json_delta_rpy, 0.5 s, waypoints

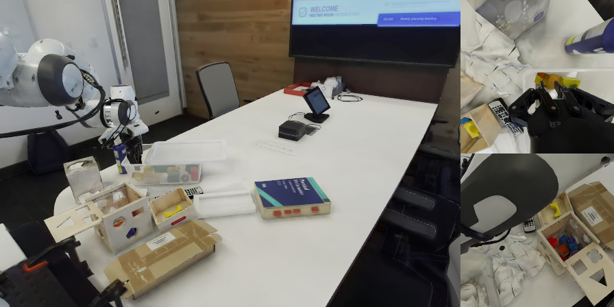R 624 448 77, 2 2 -100, 77 64 3, 33. Camera 81 -511 643, 69 57 -45, 63 -78 -3

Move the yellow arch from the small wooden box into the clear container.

{"arm": {"position": {"x": 2.7, "y": 2.7, "z": 2.8}, "rotation": {"roll": 0.1, "pitch": -0.6, "yaw": 0.2}, "grip": 0.37}}
